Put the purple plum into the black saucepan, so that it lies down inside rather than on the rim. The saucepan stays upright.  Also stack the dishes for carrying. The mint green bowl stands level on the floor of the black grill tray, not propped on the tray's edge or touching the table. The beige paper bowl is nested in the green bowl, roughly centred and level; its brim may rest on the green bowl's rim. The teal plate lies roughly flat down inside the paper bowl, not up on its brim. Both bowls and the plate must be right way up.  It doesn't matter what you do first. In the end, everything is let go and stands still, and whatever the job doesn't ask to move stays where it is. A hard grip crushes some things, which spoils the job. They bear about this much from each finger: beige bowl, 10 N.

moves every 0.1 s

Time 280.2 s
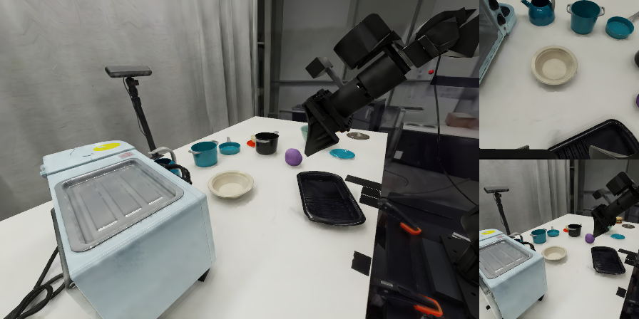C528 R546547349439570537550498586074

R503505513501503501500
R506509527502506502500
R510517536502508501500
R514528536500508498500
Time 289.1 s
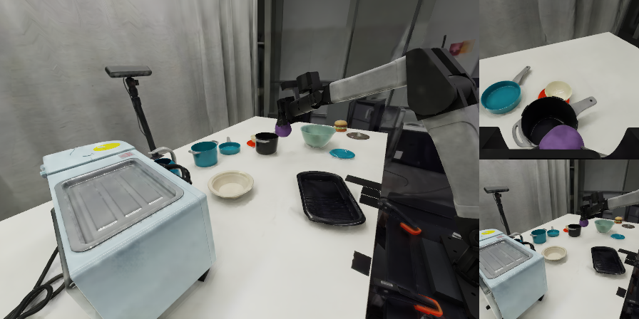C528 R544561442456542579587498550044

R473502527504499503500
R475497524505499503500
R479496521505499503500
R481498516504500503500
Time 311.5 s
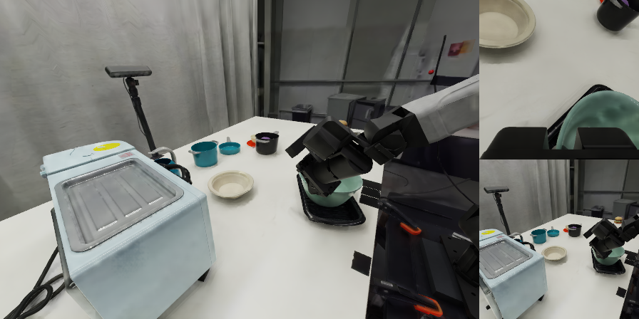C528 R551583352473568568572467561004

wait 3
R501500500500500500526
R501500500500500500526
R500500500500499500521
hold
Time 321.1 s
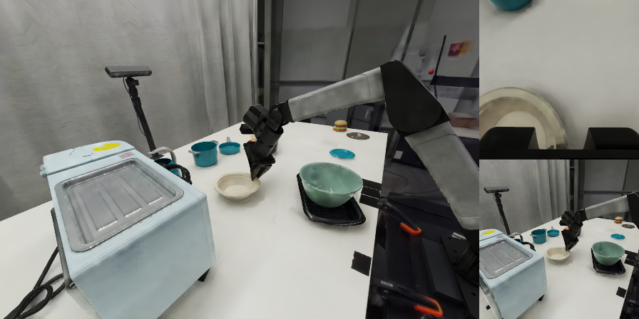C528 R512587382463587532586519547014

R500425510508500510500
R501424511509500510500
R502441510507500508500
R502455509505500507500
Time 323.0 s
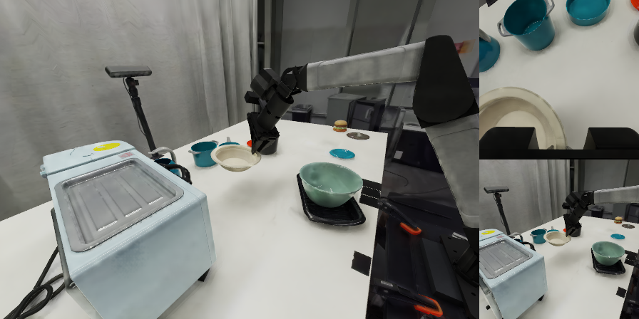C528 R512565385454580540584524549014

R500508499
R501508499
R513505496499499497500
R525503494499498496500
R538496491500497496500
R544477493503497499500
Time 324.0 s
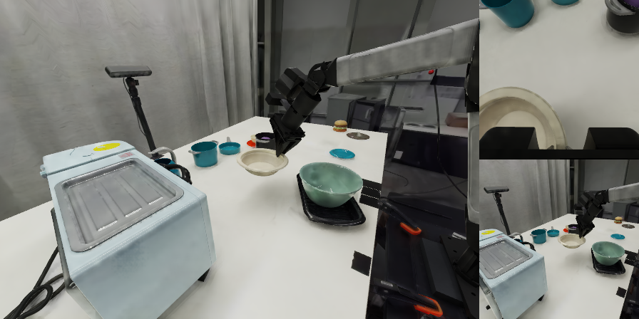C528 R534566380459584536584518552014

R530484494503496499500
R530484493503496499500
R535485490503495499500
R544485488503495498500
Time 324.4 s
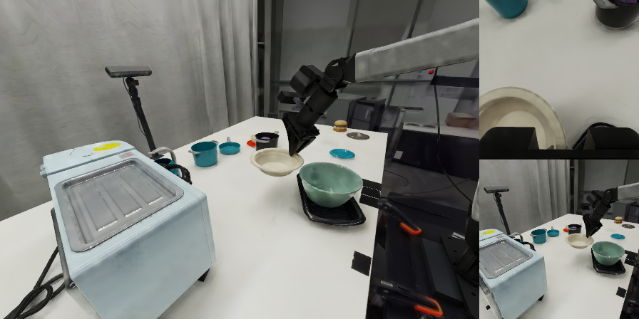C528 R544564378460585535582516555014

R533484492503497499500
R532485492503496499500
R535489489502495499500
R545492487502495498500
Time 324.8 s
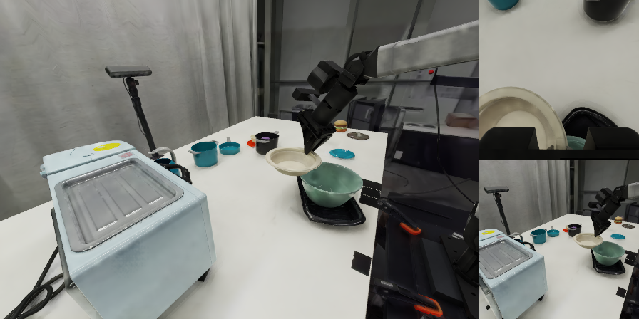C528 R555563377461585535581514557013

R532490491503496499500
R531491491503496498500
R534494489502495498500
R544497487502495497500
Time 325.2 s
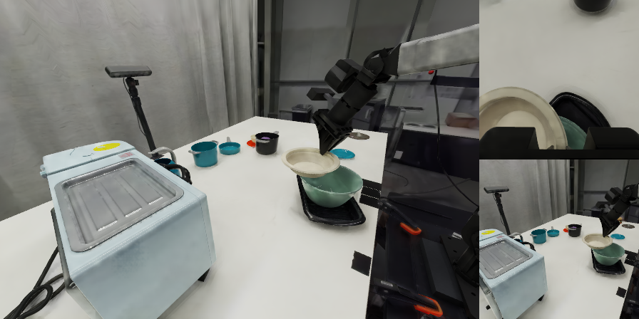C528 R567563374462586534580512559013

R531494491503496498500
R526499491503495499500
R524505491503495499500
R523507492502497499500
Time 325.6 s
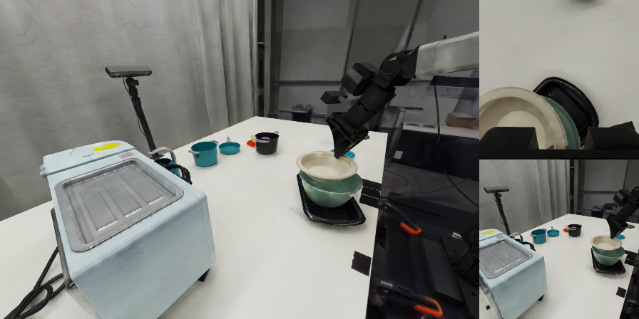C528 R576565372463587533579510561013

R515507496503497500500
R507507498503497500500
R505505497503498500500
R504504498
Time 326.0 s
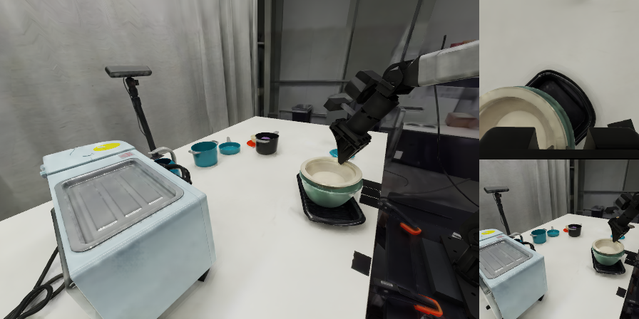C528 R578570371463587533577509563013

R503503499
R503501499
R503500499
R502500499
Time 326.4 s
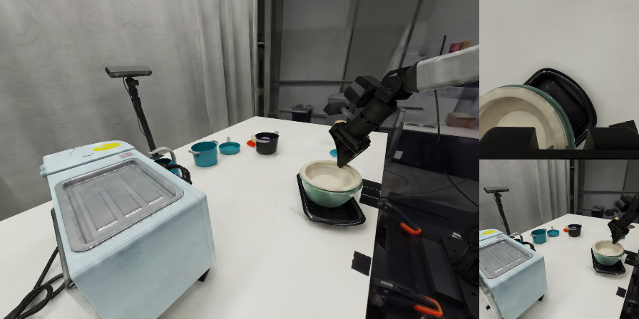C528 R578572371463587533577509563013

R502500499
R503501499
R502501499
R502500499
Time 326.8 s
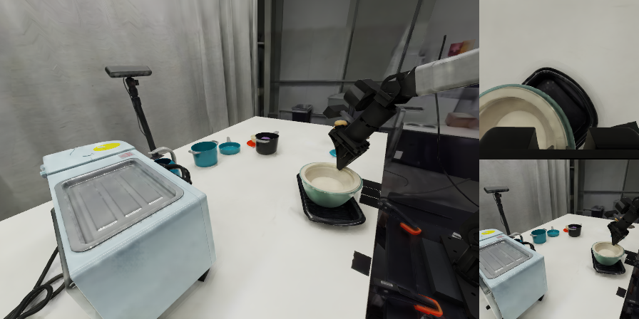C528 R578575371463587533577509563013

R503498499
R502496499
R502495500
R502494500
R502495500
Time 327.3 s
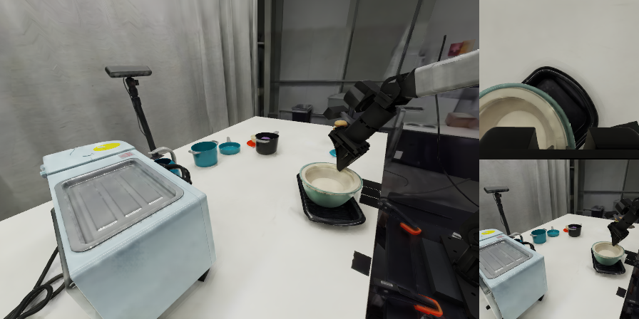C528 R579575371463586534577509563013

R502495500
R502496500
R501498500
hold
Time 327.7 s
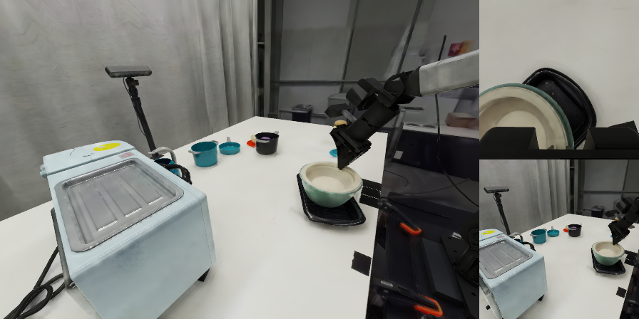C528 R579574371462586535577508563013

hold
hold
R500500500499500500510
R500500500499500500510
R500500500500500500506
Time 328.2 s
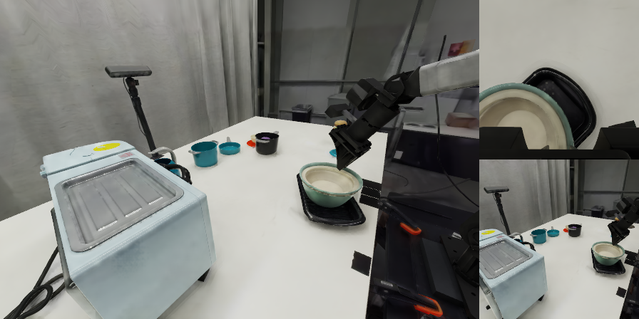C528 R579574371462586535577508563025

hold
hold
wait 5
R499486499
R498472498
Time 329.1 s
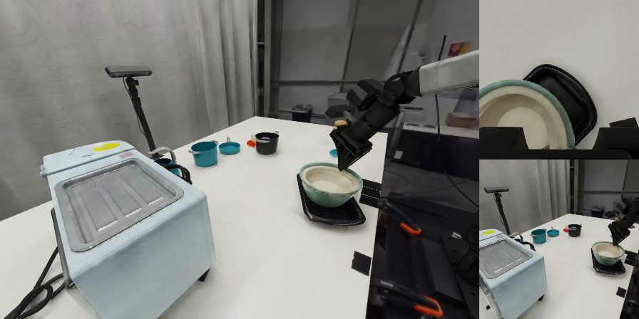C528 R580574369463587532577509563024

R501456512502500500500
R504444529507501500500
R510464540507500498500
R515492543504500495500
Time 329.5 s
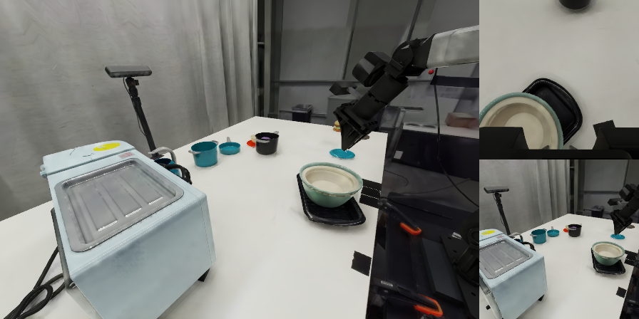C528 R582560377464585537578506563024

R519514541500499492500
R514513531500499493500
R515508534503499494500
R517506540505499494500
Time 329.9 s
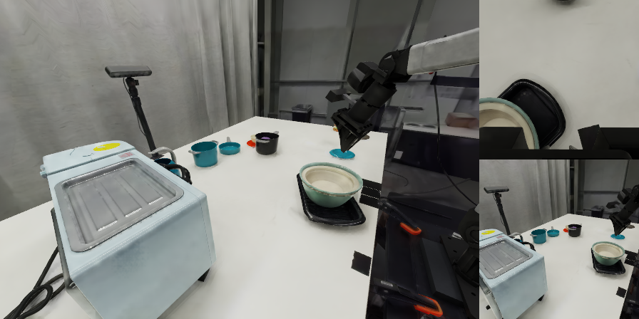C528 R586565385468588535577503563024

R521510546505500493500
R516511535504500493500
R516512535503500493500
R518511539504500493500
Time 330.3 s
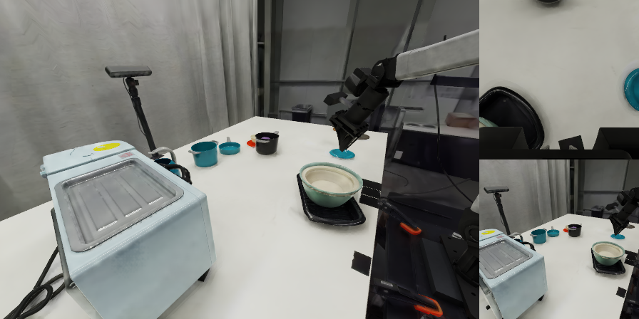C528 R591569395471588537577498564024

R523513546504500492500
R520511535503500493500
R519511535503500492500
R519511539504500492500
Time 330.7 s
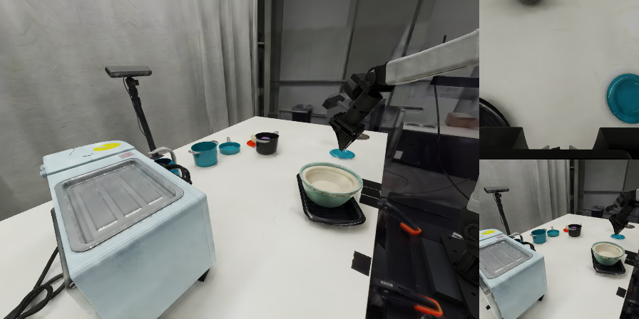C528 R595573403475589538576494564024

R522514546505501492500
R520514535503501493500
R520514533502501492500
R519512535503501492500
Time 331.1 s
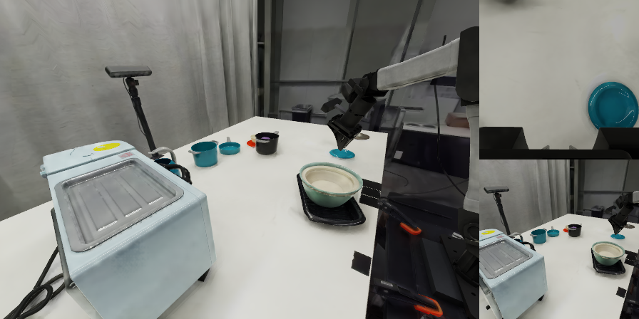C528 R600577414480589541576488564024

R519512536503501493500
R519513532502501493500
R515509524502501494500
R512508521502501495500
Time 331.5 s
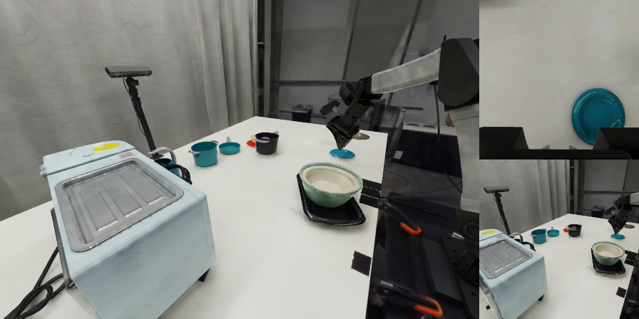C528 R604581421483589542575484564024

R511507521502501495500
R511507521502501496500
R511508519501501496500
R511508517501502496500
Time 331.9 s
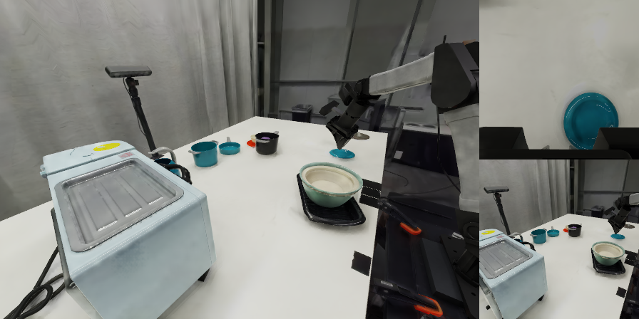C528 R606581425485589543574482564024

R510508516501502496500
R510508515501502496500
R510508515501501496500
R509507513501501496500
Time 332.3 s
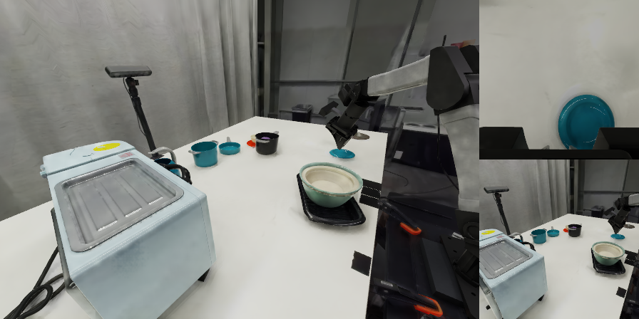C528 R607583427486589543574480564024

R507506511501502497500
R506505510501502497500
R505505510501502498500
R505504510501502498500
R505505510
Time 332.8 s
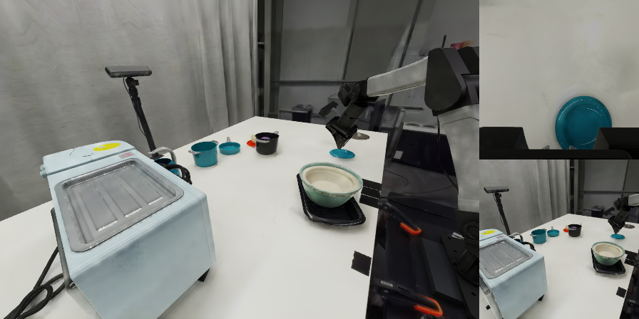C528 R607583428487589544574480564024

R505505506
R504503503
R502501502
R501499502
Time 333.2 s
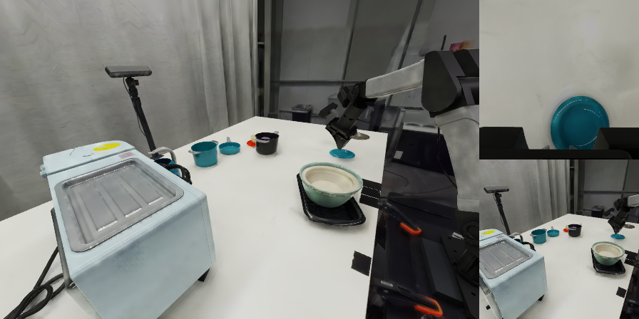C528 R608584430489589544574478563024

hold
hold
hold
hold
R500509503500500500523
